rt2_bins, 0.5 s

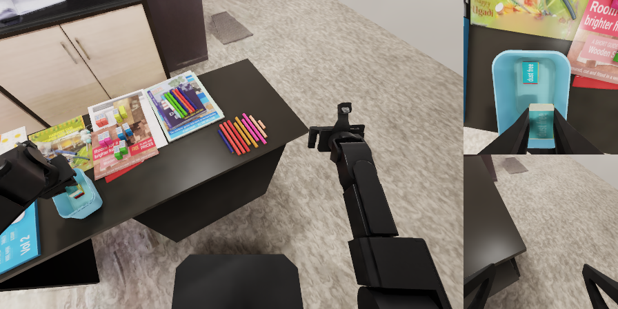R 606 -278 97, 84 -11 -54, -5 -99 12, 99. L 426 464 92, 15 12 -98, 65 -76 0, 24. Base. Camera 219 26 615, 50 0 -87, 0 -100 0

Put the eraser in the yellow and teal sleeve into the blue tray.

0 128 128 128 128 128 128 3 116 131 127 130 127 128 225 128 128 128
